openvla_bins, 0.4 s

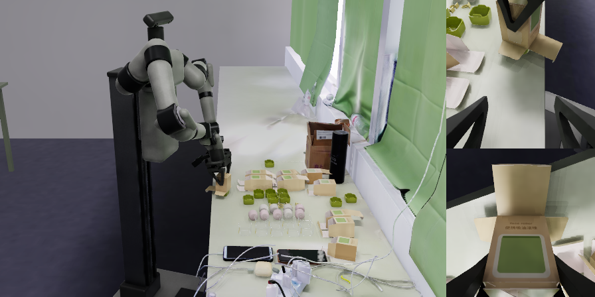R 0 126 1941, 22 94 25, 36 -32 87, 47. L -15 89 2074, 11 72 -69, -99 5 -11, 64. Base. Camera 844, 0 -94 -34

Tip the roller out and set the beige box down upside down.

127 129 126 127 128 129 16 128 128 128 128 128 128 185 128 128 128
